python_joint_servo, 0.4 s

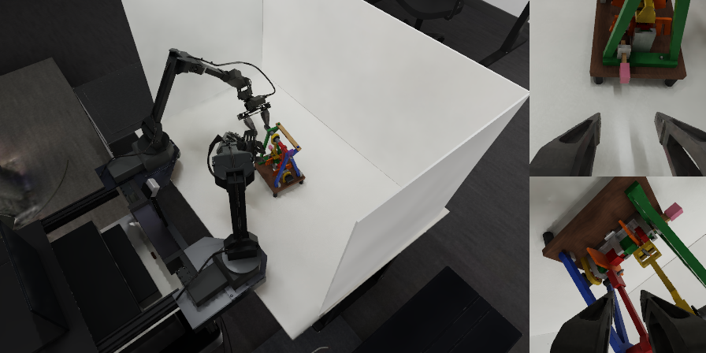R joints 60 8 30 -51 51 -37, 293 -21 178, 62 -9 -78, 61 69 40, 22. L joints 0 32 11 127 -69 -52, 411 146 106, -9 -75 -65, -99 12 0, 49. Camera -222 -696 1231, 36 46 -81, 79 -61 0
right.servo_j([1.054, 0.139, 0.522, -0.898, 0.887, -0.641])
right.gripper.move(0.022)
left.servo_j([0.006, 0.551, 0.187, 2.208, -1.197, -0.914])
left.gripper.move(0.049)

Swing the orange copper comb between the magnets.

right.servo_j([1.179, 0.392, 0.543, -1.308, 0.981, -0.607])
left.gripper.move(0.050)
